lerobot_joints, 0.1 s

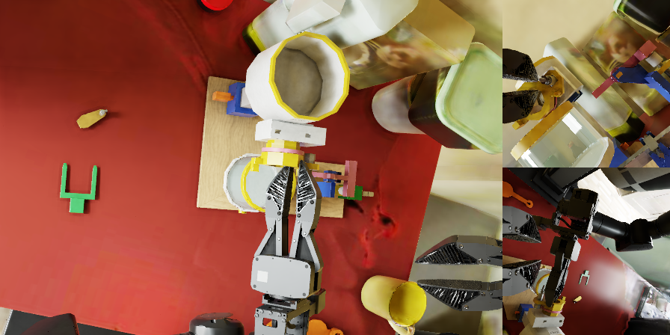R joints -132 -56 129 -105 -61 -3 70, 384 -106 344, -26 63 -73, 87 47 10, 23. L joints -23 16 -73 -95 -153 49 -81, 468 32 217, 98 21 2, -14 70 -70, 10. Camera 366 336 868, 12 -35 -93, 28 -89 37
{"right_j1.pos": -131.6, "right_j2.pos": -56.0, "right_j3.pos": 128.8, "right_j4.pos": -105.2, "right_j5.pos": -60.6, "right_j6.pos": -3.3, "right_j7.pos": 69.6, "right_grip.pos": 24, "left_j1.pos": -22.8, "left_j2.pos": 15.9, "left_j3.pos": -73.0, "left_j4.pos": -95.1, "left_j5.pos": -153.5, "left_j6.pos": 49.2, "left_j7.pos": -81.5, "left_grip.pos": 11}

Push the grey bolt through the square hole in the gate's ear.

{"right_j1.pos": -131.6, "right_j2.pos": -56.0, "right_j3.pos": 128.8, "right_j4.pos": -105.2, "right_j5.pos": -60.6, "right_j6.pos": -3.3, "right_j7.pos": 69.6, "right_grip.pos": 25, "left_j1.pos": -23.1, "left_j2.pos": 15.9, "left_j3.pos": -73.0, "left_j4.pos": -94.8, "left_j5.pos": -152.9, "left_j6.pos": 49.4, "left_j7.pos": -81.1, "left_grip.pos": 0}
